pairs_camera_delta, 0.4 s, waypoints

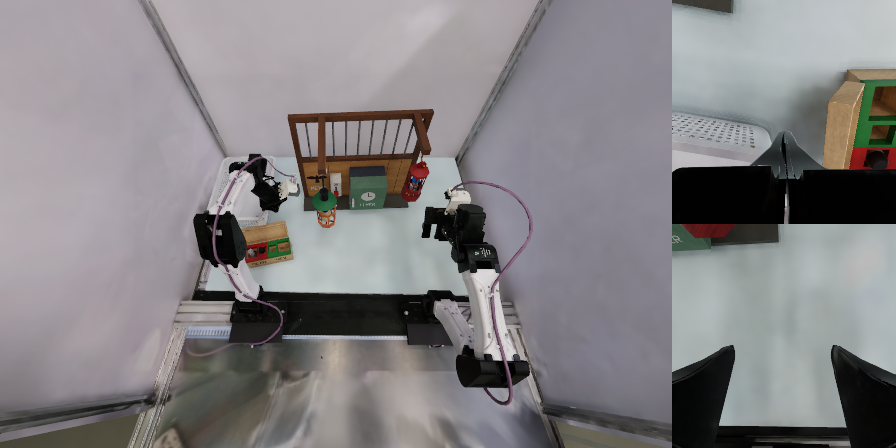R 333 3 826, 2 -42 91, 100 0 -2, 81. L -230 -57 980, 41 37 84, 20 86 -47, 0. Camera 961, -2 -50 -86

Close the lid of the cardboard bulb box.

R: grip=+1 | L: position x=+0 y=+4 z=-1 rotation rx=-1.5 ry=+0.0 rz=+0.2
